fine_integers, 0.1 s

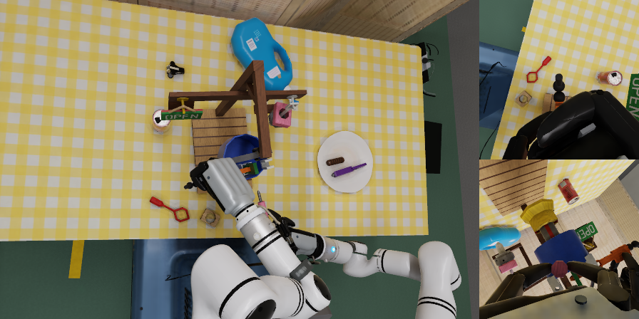R 300 -4 242, 80 47 -39, -25 83 49, 15, tips -7 80 131, -5 120 138, -14 89 85, -32 88 81, -51 93 79. L 371 146 294, 0 30 -95, 97 24 8, 9, tips 13 79 131, 15 114 137, 20 86 84, 37 87 77, 56 94 73. Camera 347 258 1032, 10 -25 -96, -1 -97 25
29983,-355,24186,322,20372,7045,1548,-699,8021,13146,-518,12020,13775,-1387,8879,8538,-3190,8817,8120,-5101,9329,7867,37070,14637,29409,-18004,-23216,-3549,891,1262,7929,13085,1544,11351,13685,2019,8638,8383,3740,8748,7722,5556,9411,7261

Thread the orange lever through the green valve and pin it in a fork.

29997,-367,24174,338,20382,7052,0,-699,8008,13150,-518,12016,13773,-1387,8879,8538,-3189,8817,8120,-5102,9329,7871,37168,14066,29277,-18001,-23170,-3557,0,1263,7902,13096,1542,11318,13668,2019,8638,8382,3740,8748,7722,5556,9411,7260
